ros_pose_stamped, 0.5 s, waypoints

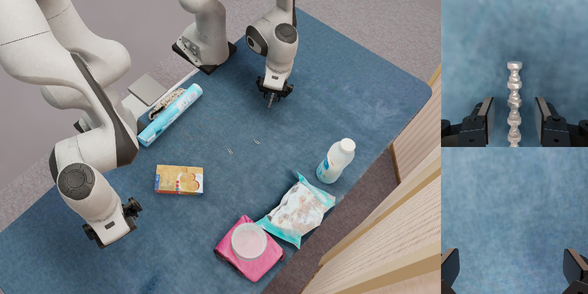R 319 -471 189, -1 0 -100, -27 -96 0, 85. L 315 239 21, -1 0 -100, -91 -41 1, 34. Camera 699 -484 1163, -30 34 -89, 75 66 0
right_pose: {position: {x: 0.3189, y: -0.4709, z: 0.1892}, orientation: {x: -0.991, y: 0.136, z: 0.003, w: 0.001}}
right_gripper: {position: 0.0848}
left_pose: {position: {x: 0.3153, y: 0.2386, z: 0.0213}, orientation: {x: 0.839, y: -0.544, z: -0.002, w: 0.002}}
left_gripper: {position: 0.0338}

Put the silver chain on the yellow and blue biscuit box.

right_pose: {position: {x: 0.3188, y: -0.4709, z: 0.1892}, orientation: {x: -0.991, y: 0.136, z: 0.004, w: 0.000}}
right_gripper: {position: 0.0850}
left_pose: {position: {x: 0.3148, y: 0.2394, z: 0.0243}, orientation: {x: 0.840, y: -0.543, z: 0.000, w: 0.000}}
left_gripper: {position: 0.0342}
